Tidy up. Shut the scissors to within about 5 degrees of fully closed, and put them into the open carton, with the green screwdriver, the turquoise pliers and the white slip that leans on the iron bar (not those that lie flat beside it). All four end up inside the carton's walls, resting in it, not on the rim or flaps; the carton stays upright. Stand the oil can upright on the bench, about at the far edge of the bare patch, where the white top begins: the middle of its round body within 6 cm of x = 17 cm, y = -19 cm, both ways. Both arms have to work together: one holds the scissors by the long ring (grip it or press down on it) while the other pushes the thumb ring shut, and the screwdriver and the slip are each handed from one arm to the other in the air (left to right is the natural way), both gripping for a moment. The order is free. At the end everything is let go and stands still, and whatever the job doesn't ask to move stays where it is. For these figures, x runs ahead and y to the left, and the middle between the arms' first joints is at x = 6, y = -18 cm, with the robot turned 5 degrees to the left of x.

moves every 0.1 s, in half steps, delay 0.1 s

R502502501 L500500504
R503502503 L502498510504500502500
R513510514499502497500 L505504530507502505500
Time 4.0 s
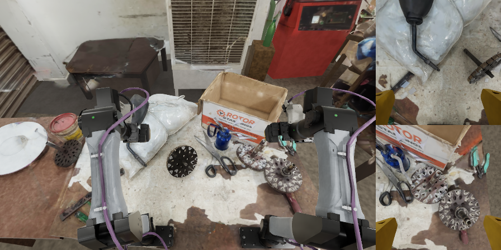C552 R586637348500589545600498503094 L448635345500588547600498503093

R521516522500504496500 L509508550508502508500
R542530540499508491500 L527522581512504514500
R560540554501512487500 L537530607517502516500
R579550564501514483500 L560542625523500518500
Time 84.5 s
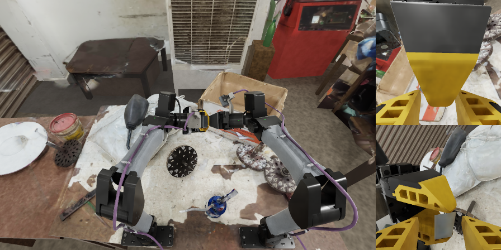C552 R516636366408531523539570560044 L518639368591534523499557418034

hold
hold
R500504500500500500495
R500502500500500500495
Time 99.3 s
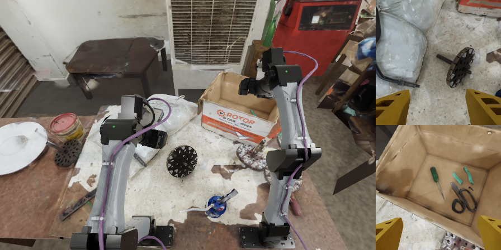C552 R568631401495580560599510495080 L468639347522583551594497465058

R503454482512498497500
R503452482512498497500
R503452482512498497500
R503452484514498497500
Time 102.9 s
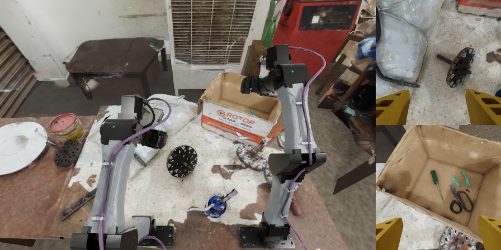C552 R568624398496576564600508496080 L468639347522583551594497465058

done
